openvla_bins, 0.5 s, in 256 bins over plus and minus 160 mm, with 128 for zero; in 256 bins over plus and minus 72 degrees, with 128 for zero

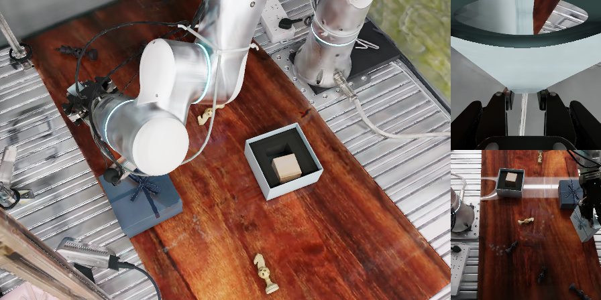R -339 -134 977, -57 -30 76, -70 67 -26, 32. Camera 1007, 2 -46 -89

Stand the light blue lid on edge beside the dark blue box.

122 139 146 118 141 154 84
